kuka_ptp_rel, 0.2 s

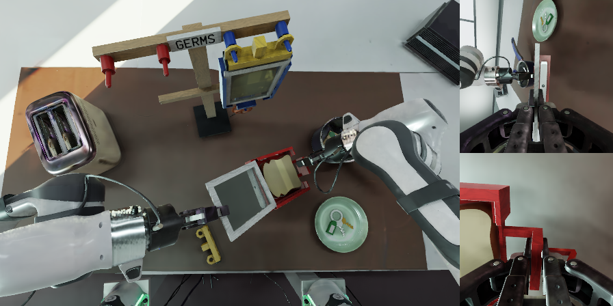R joints 5 12 -3 -112 32 109 -36, 536 -255 108, -23 49 -84, 35 -76 -54, 12. L joints -121 -78 68 -138 60 142 87, 405 10 310, 12 -83 -55, -23 51 -83, 6. Camera 470 4 763, 15 -2 -99, 0 -100 2

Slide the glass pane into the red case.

R: GRIP(0.4)
L: PTP_REL {A1 0.09, A2 0.04, A3 0.11, A4 -0.14, A5 -0.06, A6 0.39, A7 0.20}
L: GRIP(0.0)
